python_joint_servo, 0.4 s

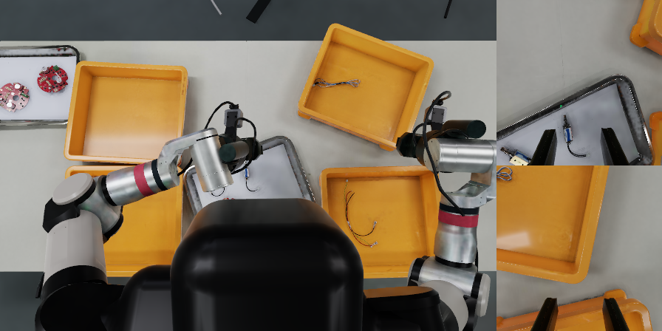R joints -19 -41 -21 -102 -36 88 -81, 350 -456 134, 29 -10 -95, -23 -97 3, 41. L joints -60 36 -54 -108 35 77 13, 347 2 121, 28 -27 -92, 1 -96 29, 40. Camera 163 -9 998, 15 0 -99, -1 -100 0
right.servo_j([-0.329, -0.715, -0.361, -1.777, -0.623, 1.539, -1.413])
right.gripper.move(0.041)
left.servo_j([-1.042, 0.620, -0.935, -1.878, 0.616, 1.346, 0.236])
left.gripper.move(0.040)

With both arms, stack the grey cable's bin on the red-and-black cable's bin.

right.servo_j([-0.613, -0.712, -0.305, -1.304, -0.508, 1.272, -1.413])
right.gripper.move(0.040)
left.servo_j([-1.038, 0.641, -0.855, -1.850, 0.710, 1.304, 0.309])
